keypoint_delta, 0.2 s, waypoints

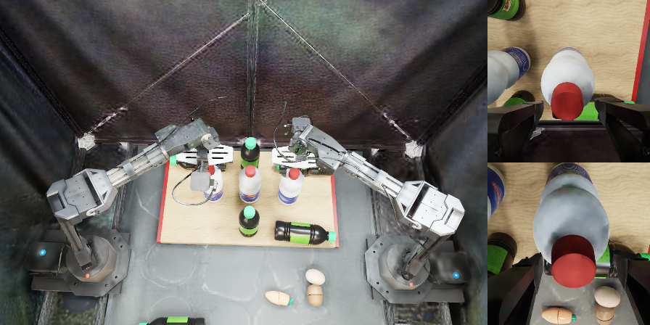R 148 1012 432, 0 100 0, 100 0 -3, 50. L -99 1010 451, 0 100 -1, -100 0 3, 50. Camera 1238, 0 91 42, 100 0 0

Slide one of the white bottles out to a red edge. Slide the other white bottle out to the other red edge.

R501500499541500501455500503 L500500500542500499457500501
